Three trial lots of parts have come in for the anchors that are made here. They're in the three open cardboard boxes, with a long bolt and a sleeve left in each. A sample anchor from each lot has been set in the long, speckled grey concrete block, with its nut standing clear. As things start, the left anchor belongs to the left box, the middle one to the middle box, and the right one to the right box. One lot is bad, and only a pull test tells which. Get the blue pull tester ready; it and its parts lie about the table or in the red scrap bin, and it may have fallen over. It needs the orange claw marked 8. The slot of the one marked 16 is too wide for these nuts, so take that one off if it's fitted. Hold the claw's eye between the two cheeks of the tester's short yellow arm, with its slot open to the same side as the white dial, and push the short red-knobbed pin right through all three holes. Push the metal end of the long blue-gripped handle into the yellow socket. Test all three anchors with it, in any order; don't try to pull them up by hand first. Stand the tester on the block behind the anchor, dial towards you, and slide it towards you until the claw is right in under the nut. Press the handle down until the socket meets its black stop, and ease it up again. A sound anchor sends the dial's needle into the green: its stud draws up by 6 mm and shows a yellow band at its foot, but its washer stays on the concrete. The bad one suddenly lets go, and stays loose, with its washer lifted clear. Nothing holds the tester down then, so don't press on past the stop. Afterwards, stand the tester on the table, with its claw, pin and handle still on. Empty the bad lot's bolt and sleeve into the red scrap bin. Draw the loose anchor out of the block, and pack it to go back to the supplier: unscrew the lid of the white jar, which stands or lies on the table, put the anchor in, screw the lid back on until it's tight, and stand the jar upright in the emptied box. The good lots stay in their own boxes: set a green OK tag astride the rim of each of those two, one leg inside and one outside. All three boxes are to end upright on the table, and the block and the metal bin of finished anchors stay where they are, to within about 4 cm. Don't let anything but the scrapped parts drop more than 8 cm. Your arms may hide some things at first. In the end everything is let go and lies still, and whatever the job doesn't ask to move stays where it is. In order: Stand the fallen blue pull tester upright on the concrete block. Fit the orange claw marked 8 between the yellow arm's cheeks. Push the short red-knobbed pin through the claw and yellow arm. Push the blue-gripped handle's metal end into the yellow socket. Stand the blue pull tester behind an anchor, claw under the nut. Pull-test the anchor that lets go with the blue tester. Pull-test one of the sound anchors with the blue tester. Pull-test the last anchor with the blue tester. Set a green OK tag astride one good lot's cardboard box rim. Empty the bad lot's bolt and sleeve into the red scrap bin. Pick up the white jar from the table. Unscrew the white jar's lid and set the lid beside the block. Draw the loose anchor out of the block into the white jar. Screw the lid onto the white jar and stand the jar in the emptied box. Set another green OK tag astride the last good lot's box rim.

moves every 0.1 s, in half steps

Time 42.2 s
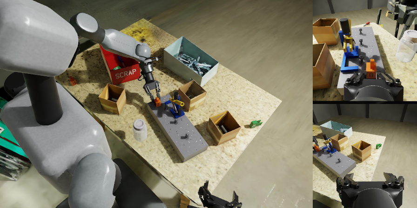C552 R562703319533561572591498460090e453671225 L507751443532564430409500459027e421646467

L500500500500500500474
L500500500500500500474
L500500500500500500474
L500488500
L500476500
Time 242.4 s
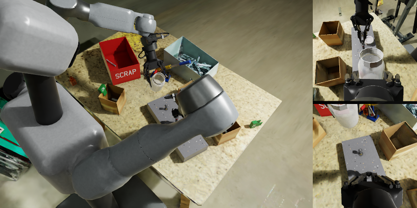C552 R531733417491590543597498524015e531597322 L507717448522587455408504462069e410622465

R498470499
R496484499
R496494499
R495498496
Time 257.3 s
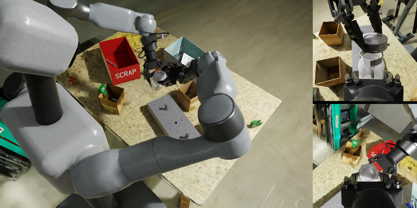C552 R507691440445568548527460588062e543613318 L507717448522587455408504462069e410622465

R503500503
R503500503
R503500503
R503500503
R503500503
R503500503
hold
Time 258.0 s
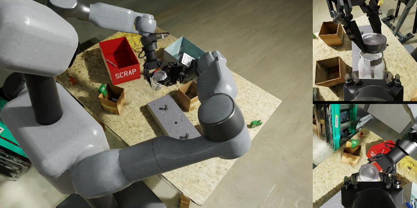C552 R507691441445568548527460588062e543613318 L507717448522587455408504462069e410622465

hold
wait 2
R499506504
R500512508
R499514510
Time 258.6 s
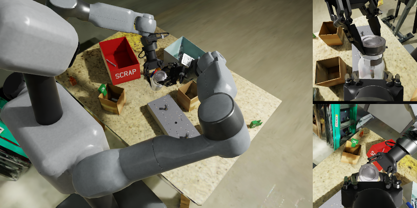C552 R507693442445568548527461588062e543614319 L507717448522587455408504462069e410622465

R498512508
R498512508
R498508506
R499506504
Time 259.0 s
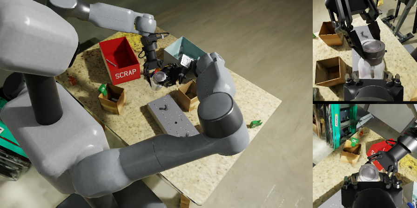C552 R507695443445568548527461588062e543614321 L507717448522587455408504462069e410622465

R500506506
R500508506
R498510506
R499508504
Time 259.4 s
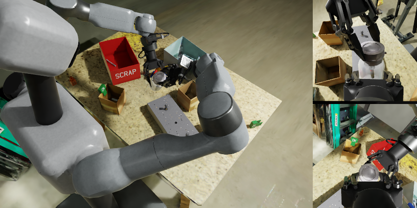C552 R507696443445568548527461588062e543615322 L506717448522587455408503462069e410622465

R498508506
R500510506
R500512508 L503496497
R498512508 L504496495
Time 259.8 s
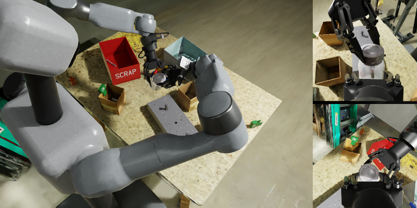C552 R507699444445569547527461588062e543616323 L506717448522587455408504462069e410622465

R498506508
R498504508
R498504508
R498504506500514506490
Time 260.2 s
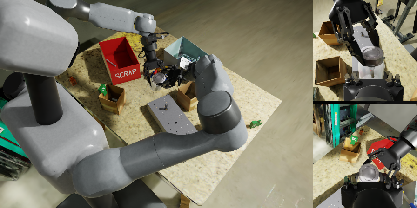C552 R507700445445568549529461587062e543616323 L507717448522587455408504462070e410622465

R499500504496528514490
R501500498495534517490
R501498498495534517490
R501498498495534517490
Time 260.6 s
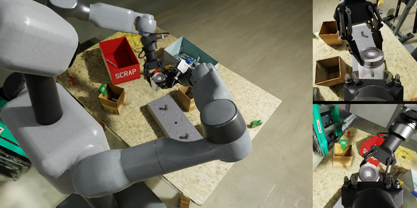C552 R507700446450564558553469579062e545617317 L507717448522587455408504462069e410622465

R501498498496534515490
R501498498496534515490
R501498498496534515490
R501498498495532517490
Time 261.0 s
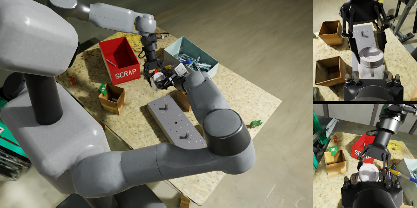C552 R507700446458561567574480564062e545617311 L507717448522587455408504462069e410622465

R501498498495532517490
R502500499496534515490
R502500499496534515490
R501500498496534515490
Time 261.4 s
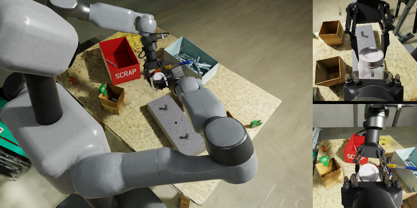C552 R508700446468559574589492545062e546619306 L507717448522587455408504462069e410622465

R502500499494534515490
R502500499494532515490
R502500499496532515490
R503500497496534515490
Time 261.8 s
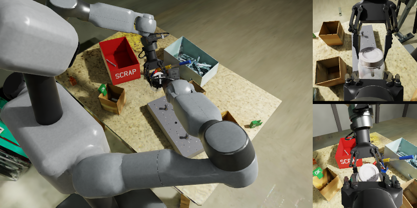C552 R509700447480559578597504522062e546619305 L507717448522586455408504462069e410622465

R501500496494534515490
R501502498494534515490
R501502498494534515490 L497502503
R501502498494532515490 L497502503
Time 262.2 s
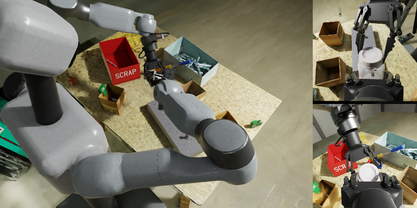C552 R509700446492561579599517497062e546619307 L507717447522586455407504462069e410622465

R501502498496532515490 L499502504
R502504499496534515490 L499502504
R501504498494534515490
R501504498495518509490
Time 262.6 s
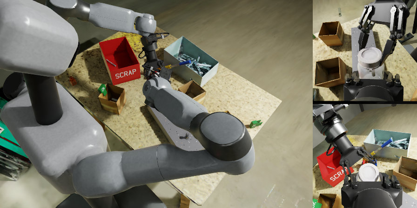C552 R510700446503563577593527475062e546618311 L507717447522586455407504463069e410622465

R499502498
hold
hold
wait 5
L501500502502500501522
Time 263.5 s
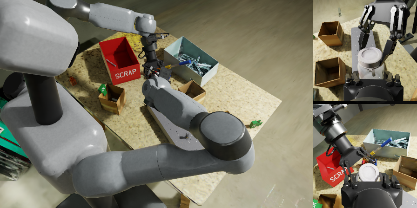C552 R510700446503564577593527474062e546618312 L506717447522587455407503462069e410622465

L501500502502500501522
L500500500500500500518
L499500496500502500505
L499500496
